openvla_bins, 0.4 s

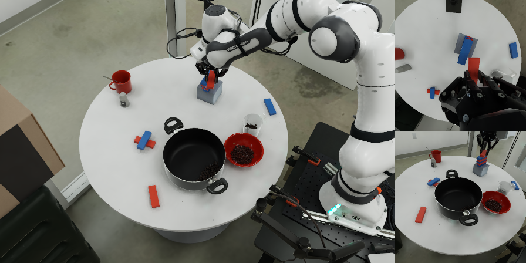R 59 -216 1414, -1 54 84, 98 16 -9, 29. Camera 1243, 1 -57 -82

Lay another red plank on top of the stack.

124 109 143 128 147 156 0
